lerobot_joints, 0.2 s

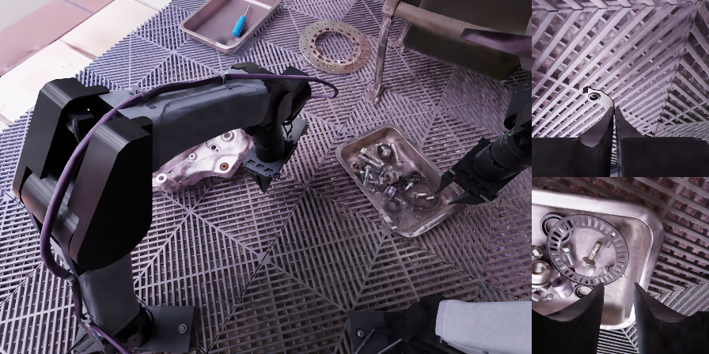R joints -24 91 62 -51 6 28, 256 -363 73, 11 -16 -98, -79 -61 1, 27. L joints -37 118 90 -60 6 -6, 278 14 50, -4 -11 -99, -51 -85 12, 1. Camera 46 3 565, 44 2 -90, 2 -100 -1
{"right_j1.pos": -24.2, "right_j2.pos": 91.2, "right_j3.pos": 61.7, "right_j4.pos": -50.6, "right_j5.pos": 5.8, "right_j6.pos": 28.0, "right_grip.pos": 31, "left_j1.pos": -36.9, "left_j2.pos": 118.4, "left_j3.pos": 90.4, "left_j4.pos": -59.8, "left_j5.pos": 6.4, "left_j6.pos": -6.1, "left_grip.pos": 2}

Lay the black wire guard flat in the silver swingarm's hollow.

{"right_j1.pos": -24.2, "right_j2.pos": 91.2, "right_j3.pos": 61.7, "right_j4.pos": -50.6, "right_j5.pos": 5.8, "right_j6.pos": 28.0, "right_grip.pos": 32, "left_j1.pos": -36.7, "left_j2.pos": 117.5, "left_j3.pos": 92.0, "left_j4.pos": -59.9, "left_j5.pos": 6.3, "left_j6.pos": -8.2, "left_grip.pos": 0}
